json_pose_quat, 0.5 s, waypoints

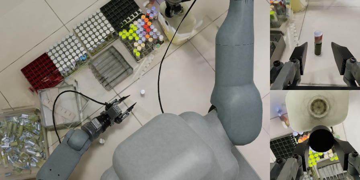R 436 -403 261, 0 1 -100, -97 24 0, 39. L 259 -82 105, 6 -91 -40, -100 -7 0, 39. Camera 88 26 1659, 13 -9 -99, -60 -80 0
{"right": {"position": [0.436, -0.403, 0.261], "rotation": [0.003, -0.615, 0.788, 0.001], "gripper": 0.039}, "left": {"position": [0.259, -0.082, 0.105], "rotation": [0.374, 0.611, -0.572, 0.399], "gripper": 0.039}}

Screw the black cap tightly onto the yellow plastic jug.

{"right": {"position": [0.436, -0.410, 0.263], "rotation": [-0.001, -0.612, 0.791, 0.000], "gripper": 0.007}, "left": {"position": [0.259, -0.083, 0.105], "gripper": 0.040}}
